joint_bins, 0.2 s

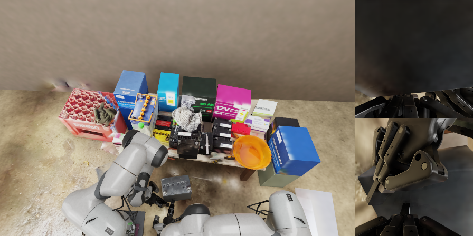R joints 95 90 2 -80 -76 102 87, 186 93 82, 95 -11 -27, 26 -15 95, 0. L joints -27 81 7 -125 -117 110 144, 171 130 51, -13 -80 -59, -58 -42 69, 0. Camera -87 36 1490, 55 4 -83, 6 -100 -1

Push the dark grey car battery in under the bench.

125 130 125 132 128 127 126 0 131 126 128 128 123 126 129 0
